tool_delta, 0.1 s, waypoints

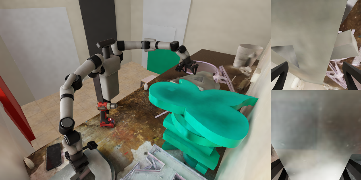R -300 711 340, -16 98 -9, 74 6 -67, 70. L 424 465 922, 42 91 -5, -45 25 85, 86. Camera 804, 0 56 83, 100 0 0

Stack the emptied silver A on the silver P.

R500499502501500500459 L501499505500500501501
